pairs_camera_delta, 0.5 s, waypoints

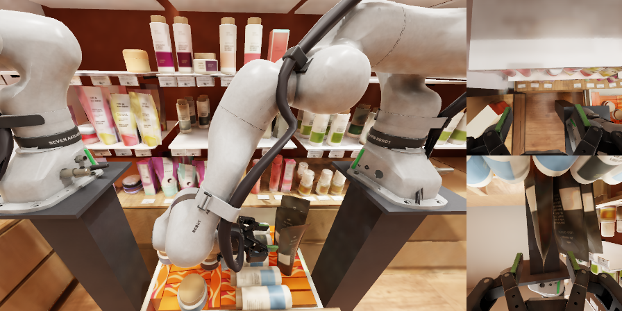R 119 263 527, 94 18 30, -18 -47 86, 68. L -699 -354 432, -1 55 84, 100 -2 3, 91. Camera 851, 1 -89 -46

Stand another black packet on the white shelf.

R: position x=+89 y=-4 z=+9 rotation rx=+0.2 ry=+1.7 rz=+1.1 grip=-1 | L: grip=+1
